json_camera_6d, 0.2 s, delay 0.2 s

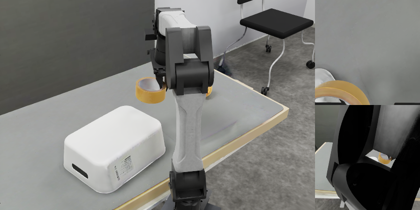R 19 -52 1117, -10 56 82, 98 -10 19, 11. Camera 743, 0 -83 -55
{"arm": {"position": [0.019, -0.052, 1.117], "rotation": [-0.190, -0.820, 0.539, 0.977, -0.103, 0.188], "gripper": 0.011}}

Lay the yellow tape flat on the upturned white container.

{"arm": {"position": [-0.050, -0.010, 1.077], "rotation": [-0.300, -0.798, 0.522, 0.945, -0.174, 0.278], "gripper": 0.000}}
